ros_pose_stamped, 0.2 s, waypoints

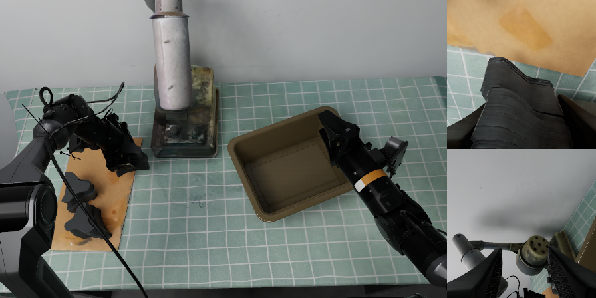R 329 -179 277, 91 39 -13, -4 -24 -97, 49. L 376 255 83, 0 -26 -97, 99 15 -4, 61. Camera -7 6 853, 45 2 -89, -2 -100 -3
right_pose: {position: {x: 0.3295, y: -0.1793, z: 0.2774}, orientation: {x: -0.667, y: 0.350, z: -0.417, w: 0.509}}
right_gripper: {position: 0.0491}
left_pose: {position: {x: 0.3757, y: 0.2548, z: 0.0826}, orientation: {x: 0.643, y: 0.754, z: -0.099, w: 0.086}}
left_gripper: {position: 0.0610}

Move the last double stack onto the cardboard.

right_pose: {position: {x: 0.3294, y: -0.1792, z: 0.2775}, orientation: {x: -0.667, y: 0.350, z: -0.417, w: 0.509}}
right_gripper: {position: 0.0505}
left_pose: {position: {x: 0.3878, y: 0.2848, z: 0.0757}, orientation: {x: 0.650, y: 0.749, z: -0.100, w: 0.084}}
left_gripper: {position: 0.0543}
